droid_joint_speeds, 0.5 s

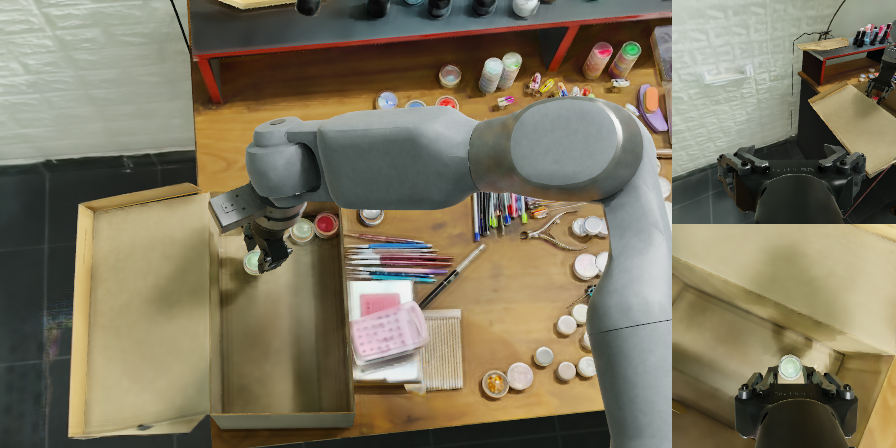R joints -150 -90 84 74 60 -29 -41, 449 117 41, -7 23 -97, 96 30 0, 34. L joints 135 -41 -113 -91 -39 22 75, 296 595 266, 72 -37 -59, -46 -89 -1, 102. Camera 94 63 1201, 32 -6 -95, -18 -98 0

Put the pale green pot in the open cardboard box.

[-0.06, -0.01, -0.01, -0.04, -0.02, 0.02, 0.02, 0.74, 0.00, 0.00, 0.00, 0.00, 0.00, 0.00, 0.00, 0.00]
